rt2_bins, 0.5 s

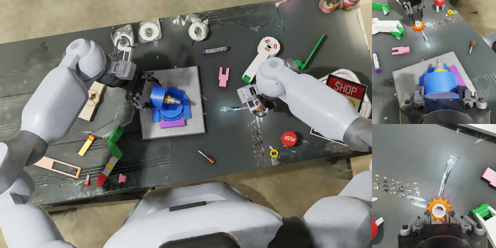R 381 -279 27, 0 0 -100, 97 25 0, 28. L 434 29 122, -24 -52 -82, -91 41 1, 64. Camera 118 1 1500, 16 -3 -99, -18 -98 0

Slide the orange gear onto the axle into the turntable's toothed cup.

0 127 128 167 128 128 128 255 128 128 128 128 128 128 192
